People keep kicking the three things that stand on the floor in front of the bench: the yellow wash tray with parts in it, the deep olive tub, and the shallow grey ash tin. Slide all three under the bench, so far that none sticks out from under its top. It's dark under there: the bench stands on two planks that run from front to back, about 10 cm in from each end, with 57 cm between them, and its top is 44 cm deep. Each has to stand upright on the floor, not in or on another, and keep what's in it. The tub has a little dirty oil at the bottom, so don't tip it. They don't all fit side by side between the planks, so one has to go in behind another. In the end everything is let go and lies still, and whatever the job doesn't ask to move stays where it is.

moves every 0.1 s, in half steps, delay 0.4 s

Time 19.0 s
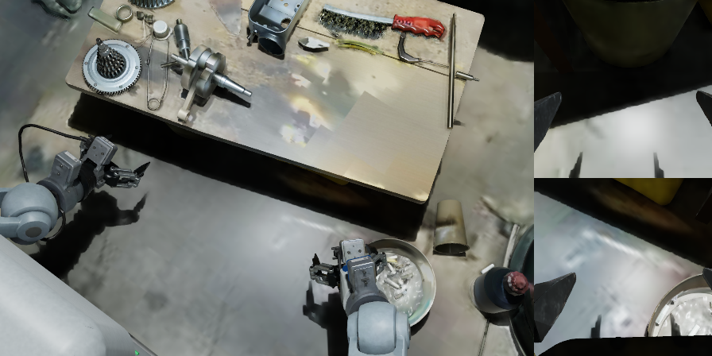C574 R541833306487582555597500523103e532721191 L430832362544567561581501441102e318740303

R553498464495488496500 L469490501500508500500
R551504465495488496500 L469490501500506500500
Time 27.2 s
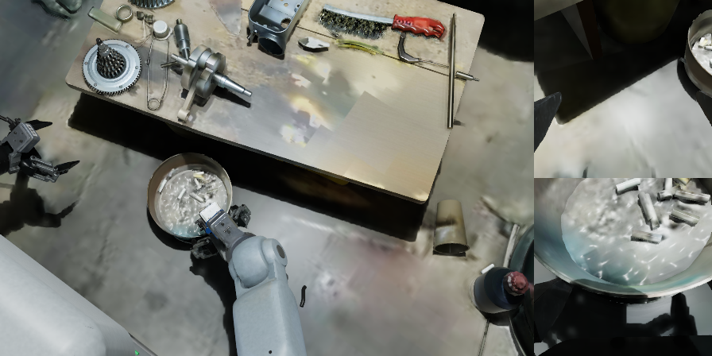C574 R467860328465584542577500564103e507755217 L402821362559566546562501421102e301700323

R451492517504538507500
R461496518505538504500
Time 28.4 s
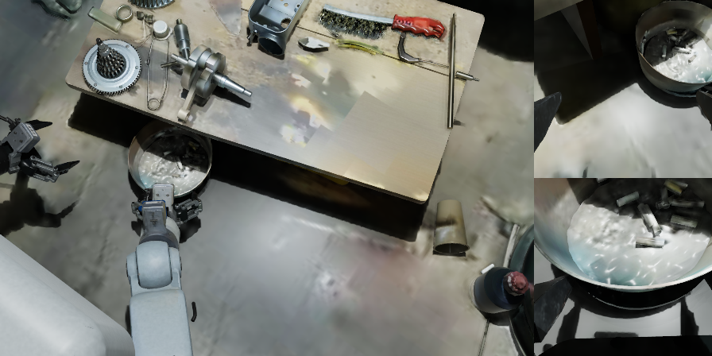C574 R449859348498574567600501502103e468765216 L402821362559566546562501421102e301700323

R527502564516504499500e530500557
R525500553512500497500
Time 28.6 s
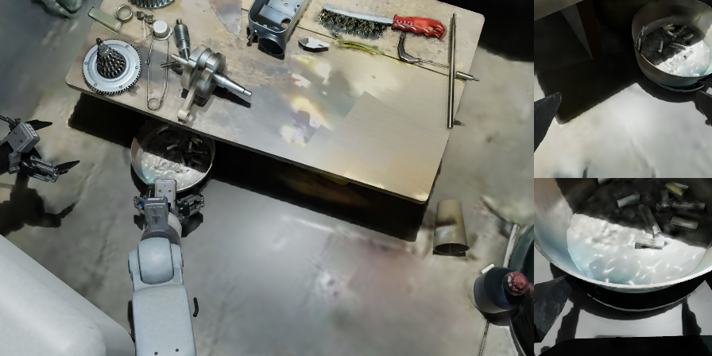C574 R450860353498571571600501502103e469766219 L402821362559566546562501421102e301700323

R525502553511500498500
R521504558512502500500
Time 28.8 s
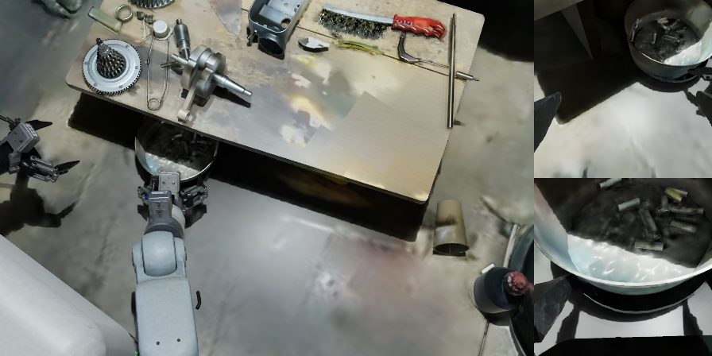C574 R451860358499568573600502500103e470766224 L402821362559566546562501421102e301700323

R521504551509502499500
R521502544507502500500e521494551
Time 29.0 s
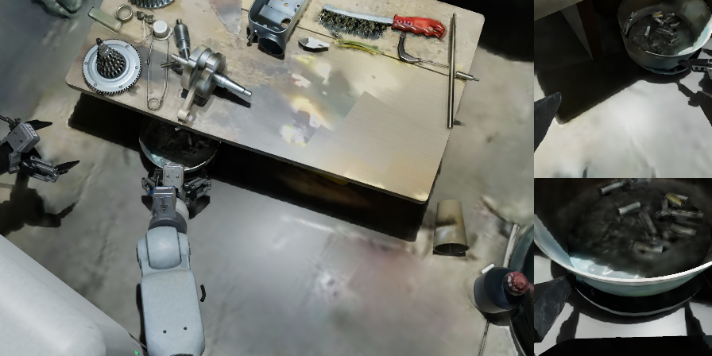C574 R454859364500564577600501500103e472766229 L402821362559566546562501421102e301700323

R520504539507502500500e524492549
R519500538507500496500
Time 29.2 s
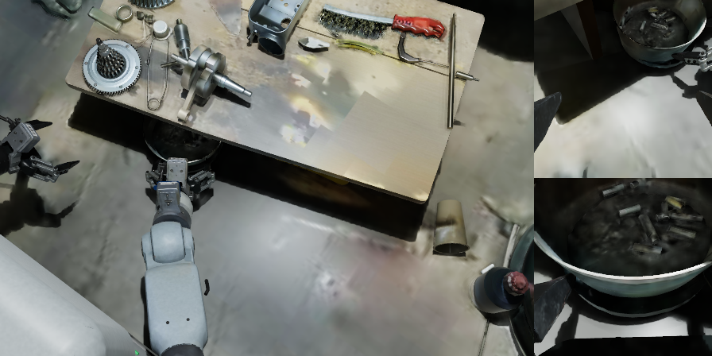C574 R455860369500560580600501500103e472766234 L402821362559566546562501421102e301700323

R514502529
R510502522
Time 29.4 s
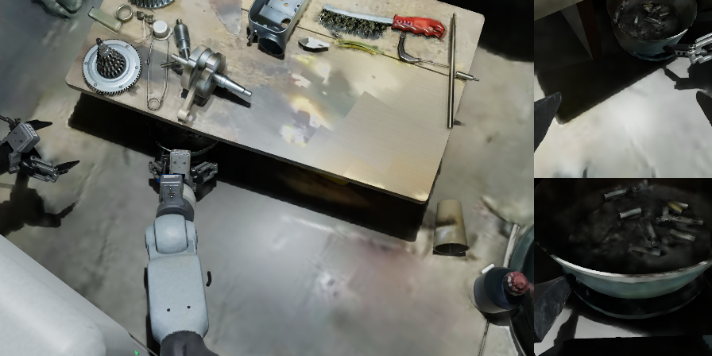C574 R456860372500559581600502499103e472766238 L402821362559566546562501421102e301700323

R510500520503500501500
R510498520e520492528
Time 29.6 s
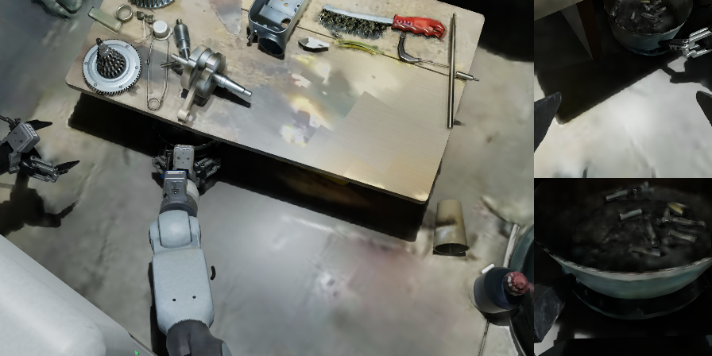C574 R458860377501556583600501499103e474765243 L402821362559566546562501421102e301700323

R509498518503500498500
R509496518
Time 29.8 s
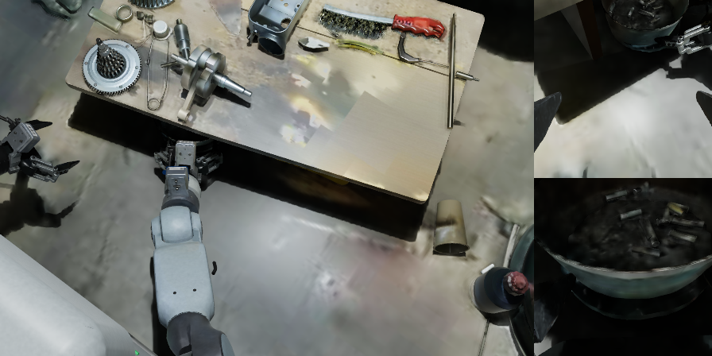C574 R459861379501556583600501499103e474765246 L402821362559566546562501421102e301700323

R508498516
R506498513502500499500
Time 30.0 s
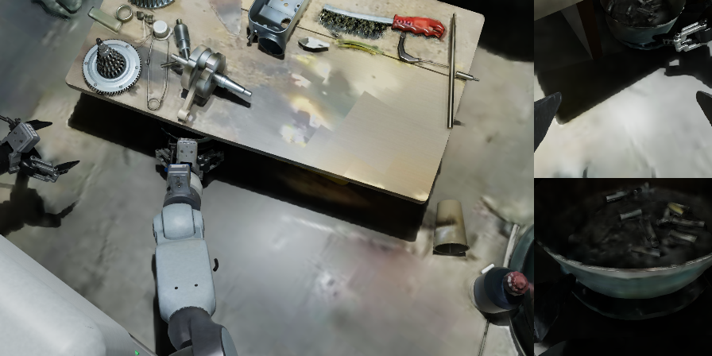C574 R459861381500555583600502498103e476764248 L402821362559566546562501421102e301700323

R505498508
R502498503
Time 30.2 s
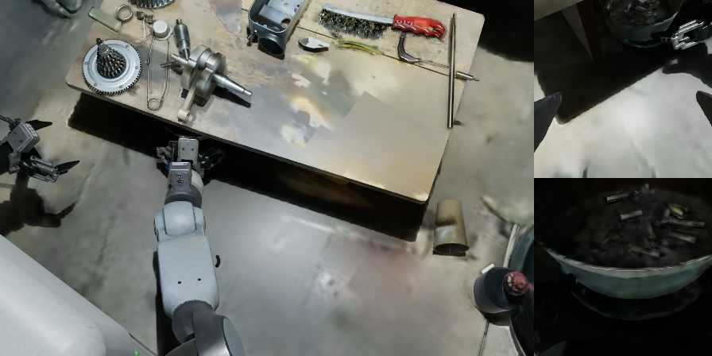C574 R460861382501554584600501498103e477763251 L402821362559566546562501421102e301700323

R502498503
hold
